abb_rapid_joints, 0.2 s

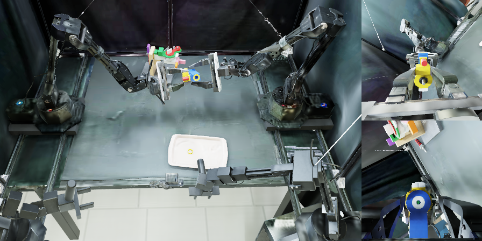R joints -11 -14 64 6 -33 113, 72 -95 174, 22 93 -31, -50 -17 -85, 58. L joints 4 21 38 3 -68 59, 37 -54 197, 2 -99 15, -51 -14 -85, 34. Camera -883 -16 1017, 65 -2 -76, -2 -100 0
T_ROB_R: MoveAbsJ [-10.5,-14.1,63.9,6.4,-33.0,112.5], vmax, fine, tool0;
T_ROB_R: g_MoveTo 57.7;
T_ROB_L: MoveAbsJ [4.3,21.1,37.9,3.0,-67.8,58.7], vmax, fine, tool0;
T_ROB_L: g_MoveTo 33.6;

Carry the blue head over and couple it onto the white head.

T_ROB_R: MoveAbsJ [-10.6,-12.4,62.3,6.3,-34.1,112.6], vmax, fine, tool0;
T_ROB_R: g_MoveTo 58.3;
T_ROB_L: g_MoveTo 0.0;
